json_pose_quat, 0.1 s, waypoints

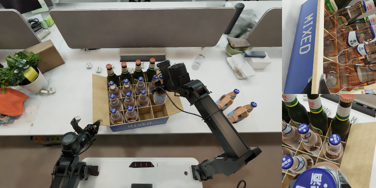R 392 -96 294, 61 32 -72, 47 -88 0, 41. L 234 226 154, 84 -40 -37, 9 -56 82, 4. Camera -8 2 896, 48 0 -87, 0 -100 0
{"right": {"position": [0.392, -0.096, 0.294], "rotation": [0.090, -0.900, -0.224, -0.364], "gripper": 0.041}, "left": {"position": [0.234, 0.226, 0.154], "rotation": [0.388, 0.786, 0.260, 0.405], "gripper": 0.004}}

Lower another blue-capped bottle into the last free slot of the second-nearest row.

{"right": {"position": [0.398, -0.090, 0.313], "rotation": [0.101, -0.880, -0.218, -0.410], "gripper": 0.000}, "left": {"rotation": [0.385, 0.784, 0.267, 0.407], "gripper": 0.000}}
